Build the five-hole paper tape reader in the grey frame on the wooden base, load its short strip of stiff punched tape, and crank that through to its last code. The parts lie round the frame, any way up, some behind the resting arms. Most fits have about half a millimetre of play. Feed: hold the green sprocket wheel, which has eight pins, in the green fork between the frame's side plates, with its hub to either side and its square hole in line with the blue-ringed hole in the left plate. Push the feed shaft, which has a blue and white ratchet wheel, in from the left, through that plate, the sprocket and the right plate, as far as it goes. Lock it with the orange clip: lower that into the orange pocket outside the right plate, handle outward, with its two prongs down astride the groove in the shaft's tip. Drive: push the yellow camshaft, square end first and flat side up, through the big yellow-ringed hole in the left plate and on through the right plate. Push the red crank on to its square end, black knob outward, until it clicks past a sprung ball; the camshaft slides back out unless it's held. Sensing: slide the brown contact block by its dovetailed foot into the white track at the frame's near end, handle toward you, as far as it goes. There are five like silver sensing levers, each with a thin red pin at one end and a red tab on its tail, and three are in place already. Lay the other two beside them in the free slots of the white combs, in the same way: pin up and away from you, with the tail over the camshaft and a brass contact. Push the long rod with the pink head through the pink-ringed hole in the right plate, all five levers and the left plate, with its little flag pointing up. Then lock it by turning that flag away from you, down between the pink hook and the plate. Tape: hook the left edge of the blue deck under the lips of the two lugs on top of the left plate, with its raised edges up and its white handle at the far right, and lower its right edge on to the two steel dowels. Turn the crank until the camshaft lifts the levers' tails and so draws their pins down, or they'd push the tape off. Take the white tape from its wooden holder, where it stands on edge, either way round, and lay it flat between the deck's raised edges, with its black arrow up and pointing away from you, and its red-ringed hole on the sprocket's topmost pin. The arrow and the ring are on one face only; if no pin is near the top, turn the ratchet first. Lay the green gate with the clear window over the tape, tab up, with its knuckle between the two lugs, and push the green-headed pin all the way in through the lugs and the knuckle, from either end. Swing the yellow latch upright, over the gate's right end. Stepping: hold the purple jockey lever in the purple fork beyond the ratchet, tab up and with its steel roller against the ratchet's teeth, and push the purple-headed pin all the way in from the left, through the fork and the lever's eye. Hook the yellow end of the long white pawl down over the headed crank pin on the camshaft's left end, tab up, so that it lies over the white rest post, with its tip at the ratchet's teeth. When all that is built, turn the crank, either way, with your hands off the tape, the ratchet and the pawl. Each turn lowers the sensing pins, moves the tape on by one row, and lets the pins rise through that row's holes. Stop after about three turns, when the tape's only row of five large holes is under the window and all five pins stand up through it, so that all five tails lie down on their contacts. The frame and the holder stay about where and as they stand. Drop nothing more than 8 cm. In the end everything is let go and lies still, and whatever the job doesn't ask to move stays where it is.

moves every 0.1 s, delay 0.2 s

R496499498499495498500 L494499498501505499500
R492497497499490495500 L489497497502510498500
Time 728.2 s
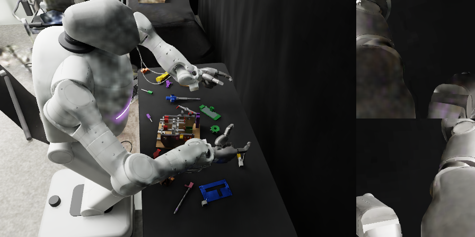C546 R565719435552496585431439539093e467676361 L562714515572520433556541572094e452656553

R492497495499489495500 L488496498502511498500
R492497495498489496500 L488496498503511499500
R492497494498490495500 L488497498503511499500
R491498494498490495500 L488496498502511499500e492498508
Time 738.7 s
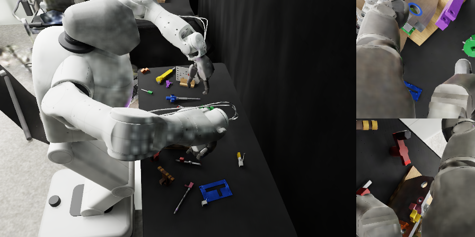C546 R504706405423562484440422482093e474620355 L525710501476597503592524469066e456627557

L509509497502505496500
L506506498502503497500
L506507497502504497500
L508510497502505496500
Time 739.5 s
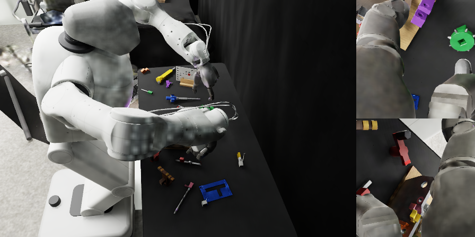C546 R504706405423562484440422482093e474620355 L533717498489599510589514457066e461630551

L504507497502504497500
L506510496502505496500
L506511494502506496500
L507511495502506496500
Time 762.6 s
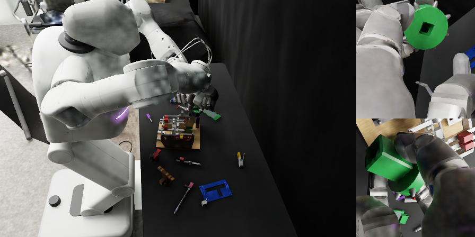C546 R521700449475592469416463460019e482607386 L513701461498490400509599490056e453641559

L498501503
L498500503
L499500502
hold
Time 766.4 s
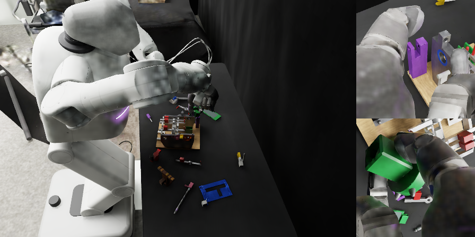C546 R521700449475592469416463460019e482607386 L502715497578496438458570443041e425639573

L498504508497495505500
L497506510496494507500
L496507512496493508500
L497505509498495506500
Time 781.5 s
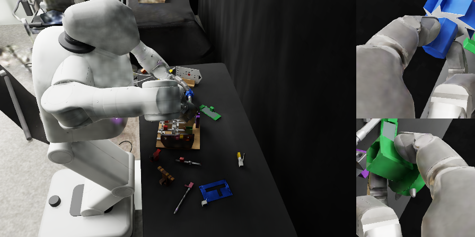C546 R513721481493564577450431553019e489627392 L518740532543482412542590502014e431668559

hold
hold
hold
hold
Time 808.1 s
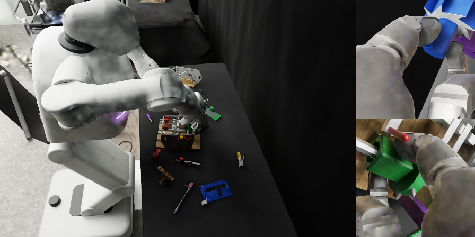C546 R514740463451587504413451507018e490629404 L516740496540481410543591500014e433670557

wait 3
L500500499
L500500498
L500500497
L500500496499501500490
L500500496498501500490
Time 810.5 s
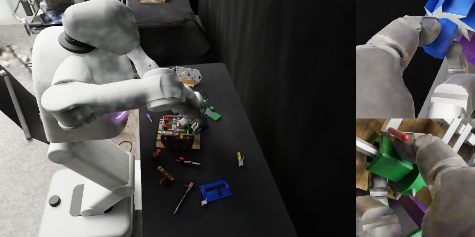C546 R514740463451587504413451507018e490629404 L516740495539479410542591498014e433671556

hold
R501500500
R501501500
hold
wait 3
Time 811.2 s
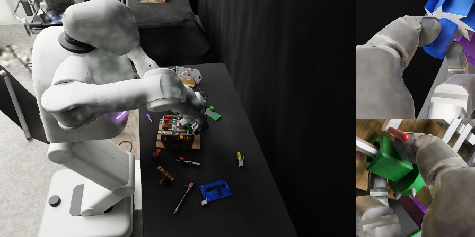C546 R514740463451587504413450507018e490629404 L516740495539479410542591498014e433671556

R500500500
R500499501
hold
hold
hold
hold
R500500500
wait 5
L500500499
L500500498
L500500498
L500500498
L500500497
L500500500
L500500500
hold
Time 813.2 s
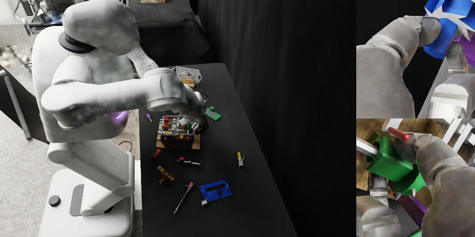C546 R514740463451587504413451507018e490629404 L516740494539479410542591498014e433671556

hold
R500501500500501500518
R500501500500501500518
R501500500500500500513
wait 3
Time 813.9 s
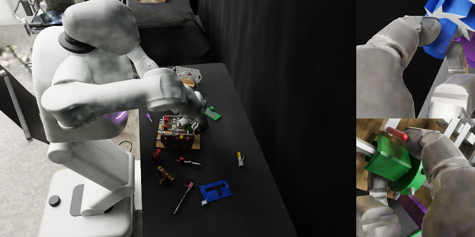C546 R514740463450587504414450507029e490629404 L516740494539479410542591498014e433671556

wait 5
R504495500
R507489499
R508487498
R507488498
R504493499
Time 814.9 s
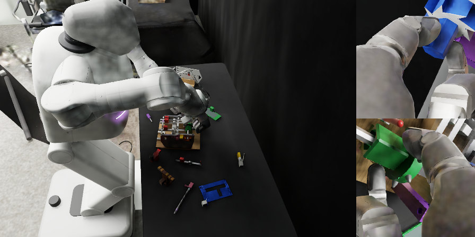C546 R516737463451587505413450507031e490627404 L516740494539479410542591498014e433671556

R501499499
hold
hold
hold
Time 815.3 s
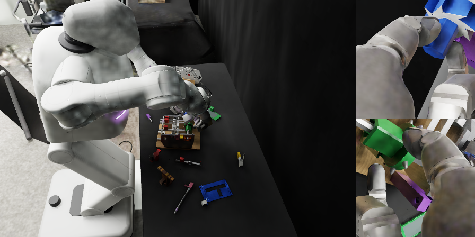C546 R517735463451587505413451507031e489626404 L516740494539479410542591498014e433671556

hold
L500500500500500505490
L500500500501500511490
L500500501501500512490
L500500502501500512490
L500500501501500512490
L500500501501500512490
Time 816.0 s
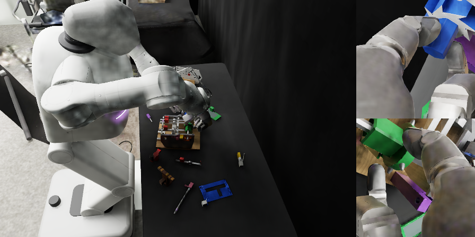C546 R517735463451587505413450507031e489626404 L516740494542488410526597499014e433668559

L500500501500500507490
hold
hold
hold
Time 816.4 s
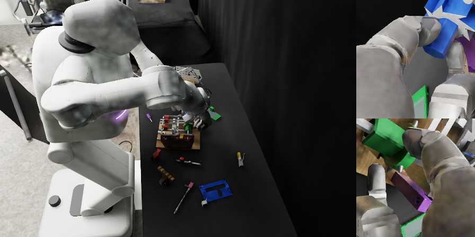C546 R517735463451587505413450507031e489626404 L516740494543493410515599499014e433665560

L500500500500500500517
L500500500500500500517
L500500500500499500512
hold
hold
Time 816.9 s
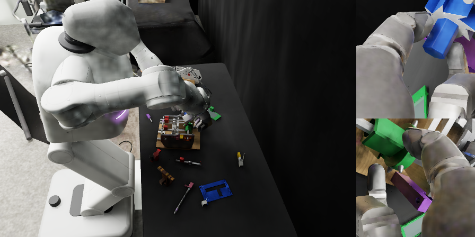C546 R517735463451587504413451507031e489626404 L516740494543492410515599499025e433665560

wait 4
L500500502
L500500504
L500499505
L500499506
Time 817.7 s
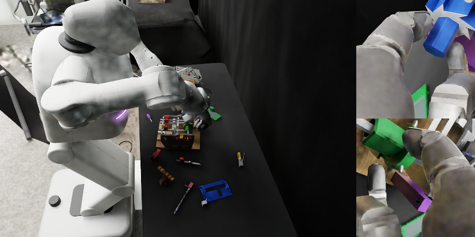C546 R517735463451587504413451507031e489626404 L516740494543493410515599499025e433665561

L500499506
L501499505
L501499503
L500500503
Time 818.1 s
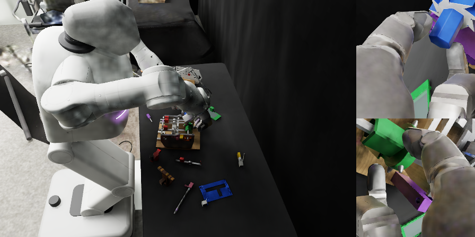C546 R517735463451587504413451507031e489626404 L516739497544493410515599499025e433664561

L500500503
L500499503
L500499504
L501499504
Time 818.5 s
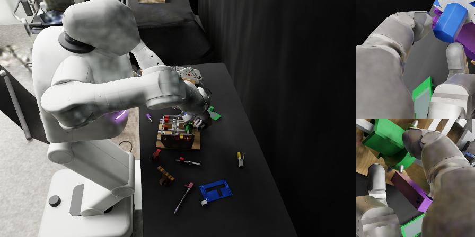C546 R517735463451587504413451507031e489626404 L516739498544493410515599500025e432664562

L501499503
L500499503
L500500504
L500500504
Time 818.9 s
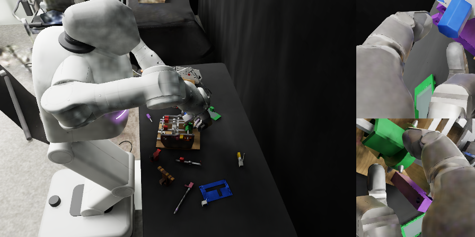C546 R517735463451587504413451507031e489626404 L516739500544493410515599499025e432663562

L500499503
L501499503
L501500502
hold
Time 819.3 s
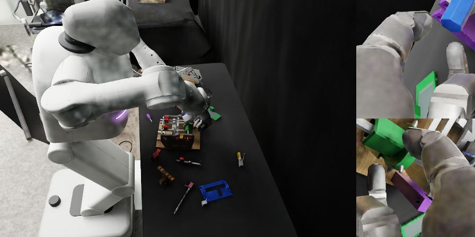C546 R517735463451587504413451507031e489626404 L516739501544493410515599499025e432663562

hold
hold
L500500499502505495500
L501500499504510489500
L501500499505512488500
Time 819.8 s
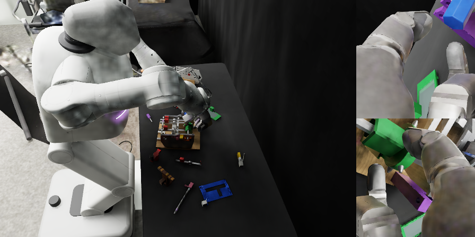C546 R517735463451587504413451507031e489626404 L516739502541492409519598500025e433663562

L501500498505512489500
L501500498504512490500
L501501498504513490500
L501501498504514491500
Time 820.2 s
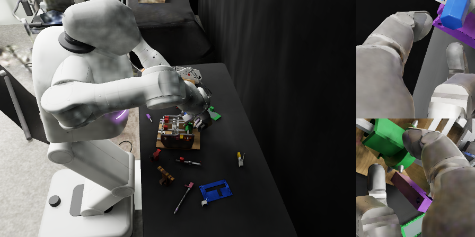C546 R517735463451587504413451507031e489626404 L516739501522493403535594502025e436665559

L500500497504514492500
L501500498504514492473
L501500499504515493473
L500499498503509496500
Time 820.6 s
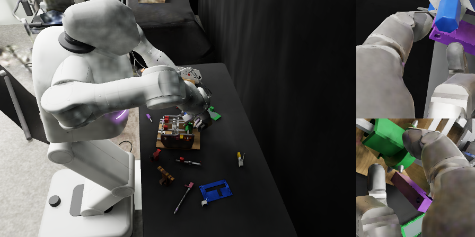C546 R517735463451587504413451507031e489626404 L517739501500498400547588498004e441666555

L500499498
hold
hold
hold
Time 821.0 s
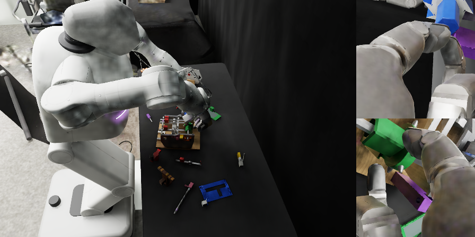C546 R517735463451587504413451507031e489626404 L517739500493500400550586496000e444666553

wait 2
L500500499
L500500498
L500500498
L500500498
L500500497
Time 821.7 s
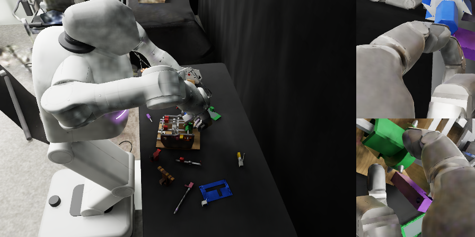C546 R517735463451587504413451507031e489626404 L517739500493500400550586497000e444666553

L500500497
L500500497
L500500497
L500500498
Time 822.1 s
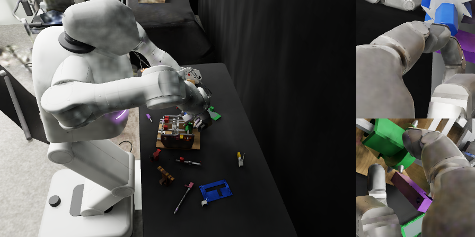C546 R517735463451587504413451507031e489626404 L517739499492501400550586497000e444666553

L500500498
L500500497
L500500497
L500500497
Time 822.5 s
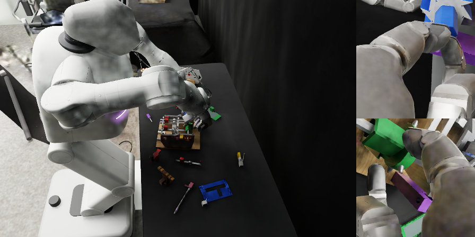C546 R517735463451587504413451507031e489626404 L517739498492501400550586497000e444666553

L500500497
L500500497
L500500497
L500500500
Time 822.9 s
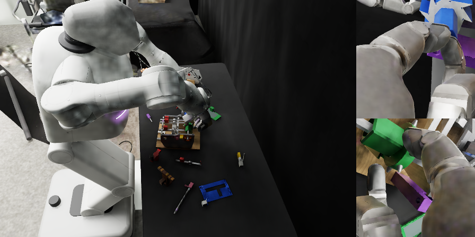C546 R517735463451587504413451507031e489626404 L517739497492501400551586497000e444666553

hold
hold
hold
L498499505501500500540
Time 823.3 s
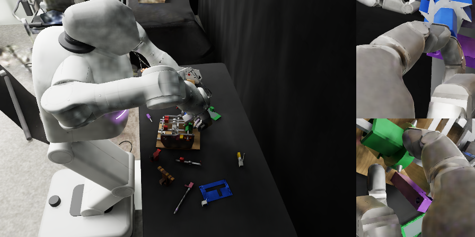C546 R517735463451587504413451507031e489626404 L517739497492501400550586497000e444666553

L497498510501499500540
L497498513501499500538
L496498514501499500519
L496497514501500500508
L496497514502500500500
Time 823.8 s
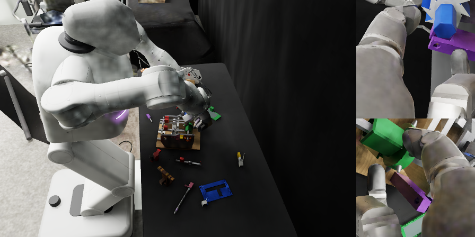C546 R517735463451587504413451507031e489626404 L515738502494502400550586499051e442664556

L496498513
L497499511
L495499510502499501500
L492499511503499501500
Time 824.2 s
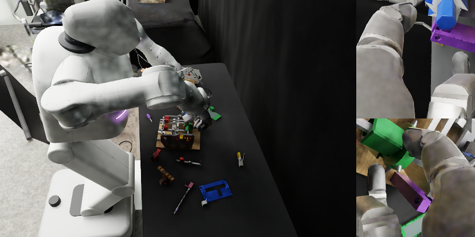C546 R517735463451587504413451507031e489626404 L513737507494503400550586500052e440662558

L492498513
L492499512502499500500
L492499511503499501500
L492499512503499501500
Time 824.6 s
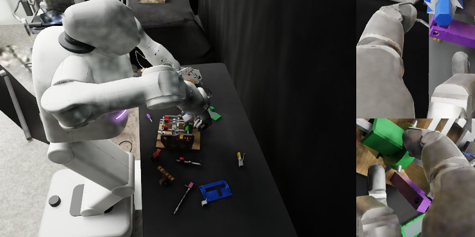C546 R517735463451587504413451507031e489626404 L510737511495506400549587503052e437659562

L492499512503499500500
L492500511
L492499511502499500500
L491499511503499501500
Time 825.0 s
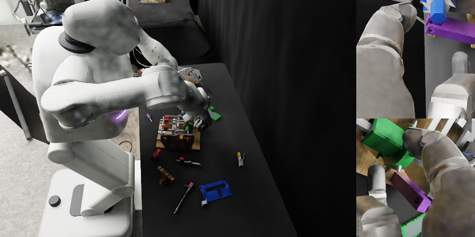C546 R517735463451587504413451507031e489626404 L507736516497510401549587507052e434656565

L492500512503499501500
L492499512503499501500
L491499512
L491499512503500500500
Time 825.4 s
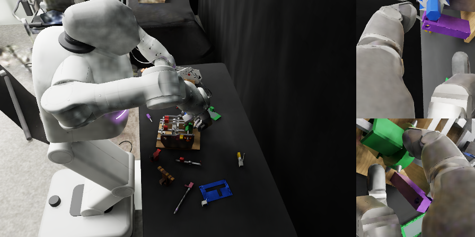C546 R517735463451587504413451507031e489626404 L503736521498514401547587511052e431654567

L491499511503499500500
L493500511
L492500511502500501500
L491499511503500501500
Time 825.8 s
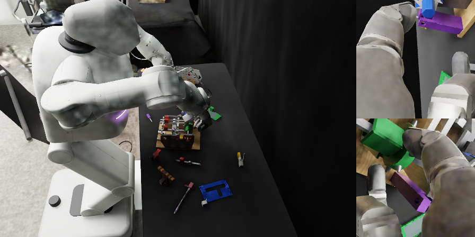C546 R517735463451587504413451507031e489626404 L500735525499516401547587514052e428651569

L491499512503499501500
L492499512503499501500
L492499511503500501500
L491499511503500500500
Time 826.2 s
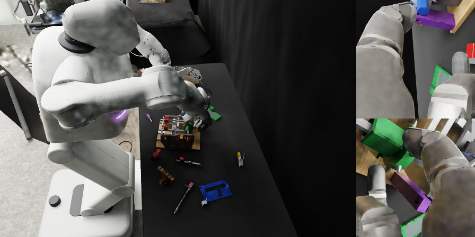C546 R517735463451587504413451507031e489626404 L496735529500520402546587517052e425648571

L491499512503499500500
L492499511
L492499511502500501500
L492499511503500501500
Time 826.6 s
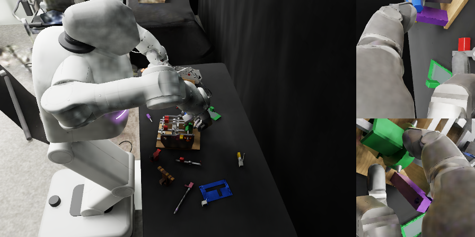C546 R517735463451587504413451507031e489626404 L492734535501524403545587521052e422645573

L492499511503499501500
L491499512503499501500
L491500512503500501500
L492500512503500501500
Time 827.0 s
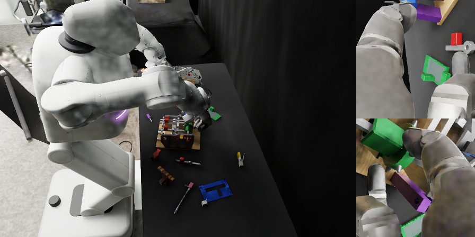C546 R517735463451587504413451507031e489626404 L489733539501527404543587525052e419643574

L491499511
L491499510502500500500
L492499510503500501500
L492499511503499501500
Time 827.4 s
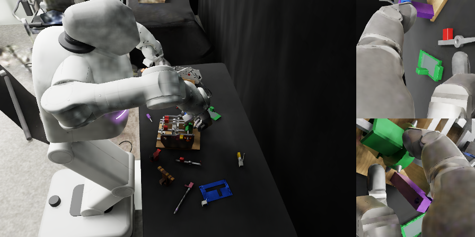C546 R517735463451587504413451507031e489626404 L485733544501530405543586528052e416640575

L491499512503499501500
L491499512503500501500
L491499512503500501500
L491499511
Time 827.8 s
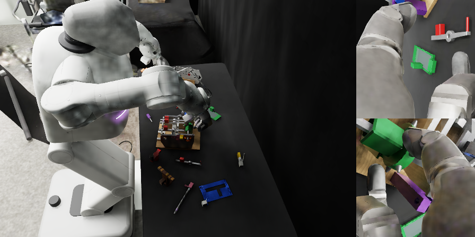C546 R517735463451587504413451507031e489626404 L482733549501534406541585532052e414638575

L491499511503500501500
L492499510503500501500
L493499511503500501500
L492499511
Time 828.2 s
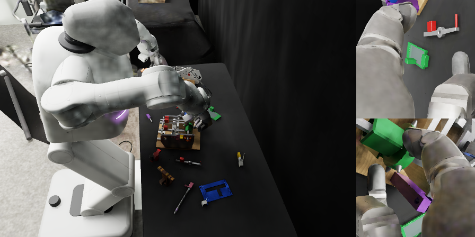C546 R517735463451587504413451507031e489626404 L478732553501537407540585535052e412635576

L491499511503500501500
L491499512503500501500
L491499512503500501500
L491499511
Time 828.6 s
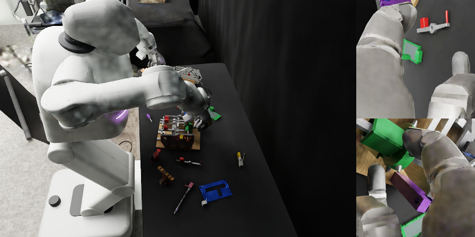C546 R517735463451587504413451507031e489626404 L475732558501541409539584538052e409633576

L491499511503500501500
L492499511503500501500
L492499511503500501500
L491499511
